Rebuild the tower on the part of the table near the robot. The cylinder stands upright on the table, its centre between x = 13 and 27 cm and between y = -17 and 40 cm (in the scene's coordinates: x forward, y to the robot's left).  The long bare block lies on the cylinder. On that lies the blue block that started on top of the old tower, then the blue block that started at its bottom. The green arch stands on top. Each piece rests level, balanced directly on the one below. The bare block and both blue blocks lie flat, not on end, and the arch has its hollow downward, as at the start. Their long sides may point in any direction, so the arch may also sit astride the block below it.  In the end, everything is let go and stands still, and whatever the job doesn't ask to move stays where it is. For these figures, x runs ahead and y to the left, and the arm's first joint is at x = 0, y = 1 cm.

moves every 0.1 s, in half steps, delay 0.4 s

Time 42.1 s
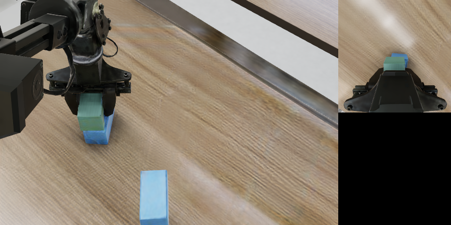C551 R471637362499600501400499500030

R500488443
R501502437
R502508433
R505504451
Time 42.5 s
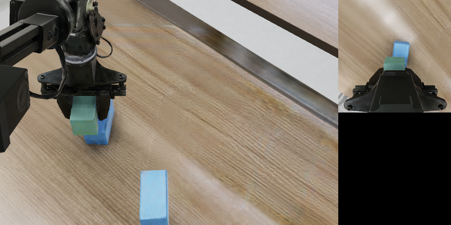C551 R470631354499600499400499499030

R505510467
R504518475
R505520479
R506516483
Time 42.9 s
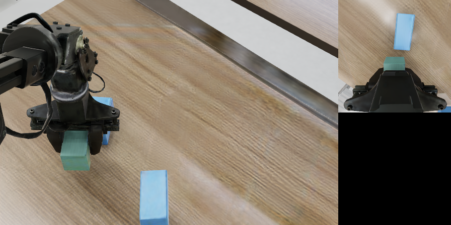C551 R469633344499600499400499501030

R506512487
R505510493
R506510499
R506512499
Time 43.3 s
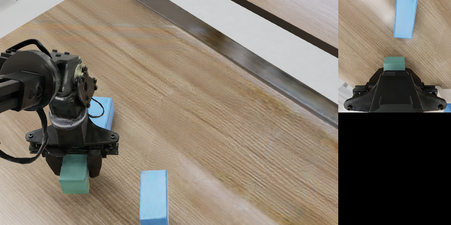C551 R469637339499600500400499501030

R506514499
R506516497
R506510497
R504504499
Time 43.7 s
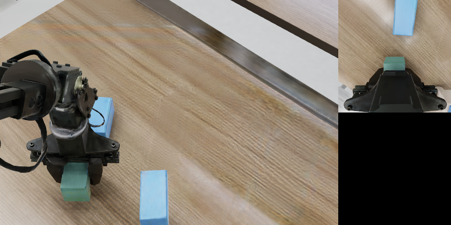C551 R469639338499600502400499502030

R504500499
R506500499
R506500499
R504498501
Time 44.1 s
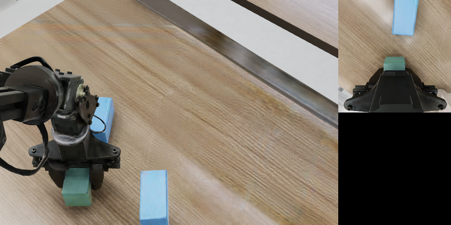C551 R469641337499600502400499502030

R504498501
hold
hold
hold
hold
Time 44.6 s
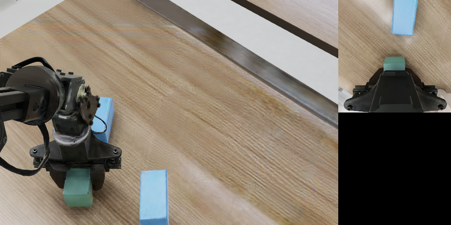C551 R470641337499600502400499501030

R496506501
R494514499
R494516501
R494516499
R496510499498500500514
R497504496498500500510
R498502498500502500507
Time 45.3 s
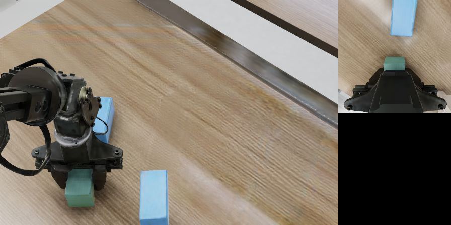C551 R470643338500600502400500501030

hold
R496502499
R496502499
R494470503500500500513
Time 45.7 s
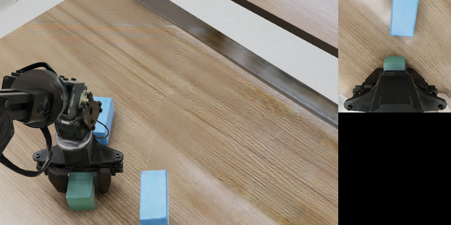C551 R470644338500600502400500501040

R491440507500500500513
R497440537502500500508
R506452568506504499500
R506474554
R504488552500506500500
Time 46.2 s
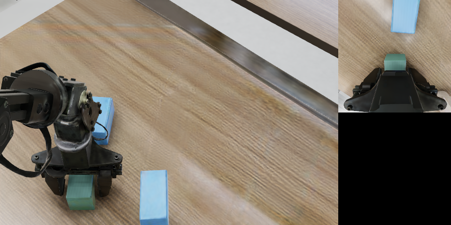C551 R469642336499600498400499500047

R504492558498508500500
R505492564500506500500
R502496542
R501502532498506500500
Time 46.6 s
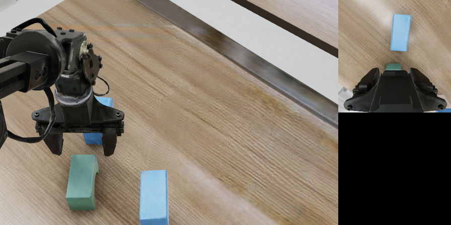C551 R471634347499600501400499502051

R499504533498508500500
R501504532
R498504525500504500500
R499502520
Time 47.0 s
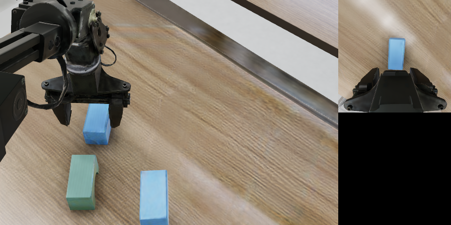C551 R472633355500600502400500505051

R498500514
R497504507
R496510503
R496512503
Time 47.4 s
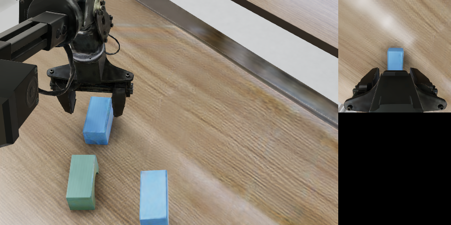C551 R473634361500600502400500508051

R496516501
R496510503
R496504501
R496502501
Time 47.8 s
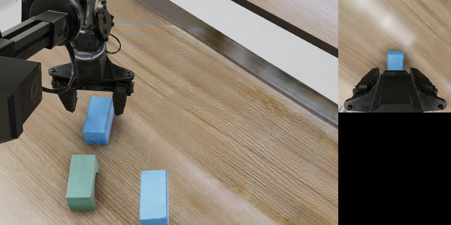C551 R473635361500600501400500508051

R496502501
R496500501
R496500501
hold
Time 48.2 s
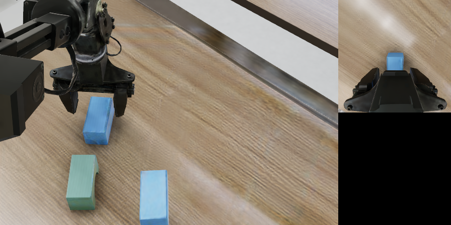C551 R473636362500600502400500508051

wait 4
R504512497
R508522497
R510528497
R511528494
R508526497498502500495
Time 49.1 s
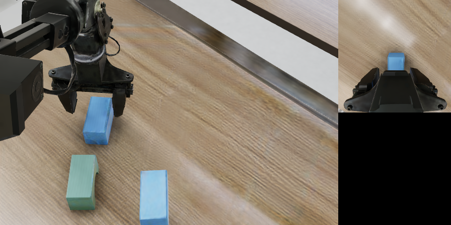C551 R472636362500600503400500508051

R506526497498502500495
R506518497498500500489
R506514497498500502492
R506508497500500500473
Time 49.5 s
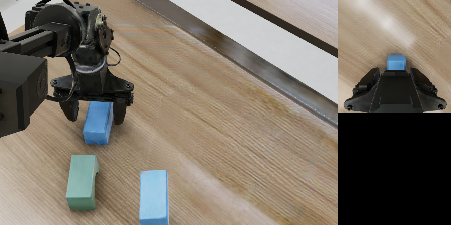C551 R472641362500600502400500508051

R510502497500502500477
R508500499500500500487
R508500499500500500488
R508500497500500500488
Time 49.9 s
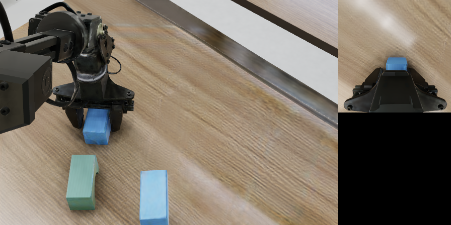C551 R472644362500600502400500508036

R508500497500502500488
R500476502
R495454507
R497434494500496500490
R506418489504496499490
R520410469504494499490
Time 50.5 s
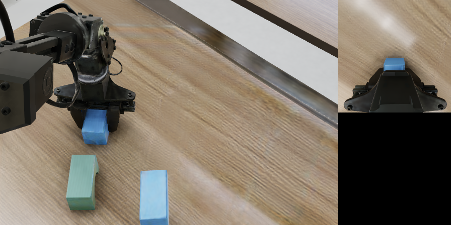C551 R473644362500600501400500509030

R527414452504492499490
R534428444506494499490
R534444440
R527458448502496500490
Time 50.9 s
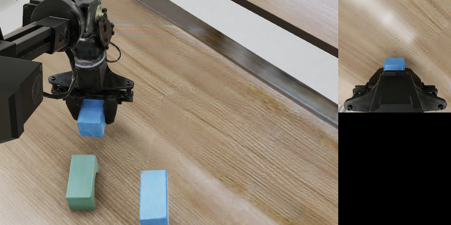C551 R473634359499600499400499508030

R528464445
R532468441502494500490
R530470443
R531474439502498498490
